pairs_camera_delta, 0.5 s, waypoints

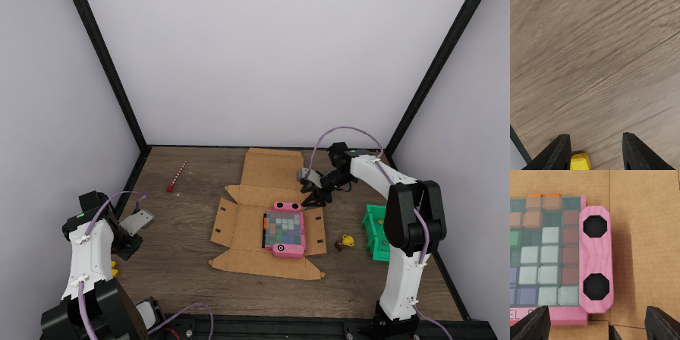R 173 96 872, -63 50 59, 8 -72 69, 55. L -366 222 742, -5 43 90, 85 49 -19, 30. Camera 804, 1 -68 -73

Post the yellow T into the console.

R: position x=+0 y=+0 z=+0 rotation rx=+0.1 ry=+0.0 rz=+0.1 grip=+1 | L: position x=-84 y=+24 z=-21 rotation rx=+0.9 ry=-9.6 rz=-8.6 grip=+7
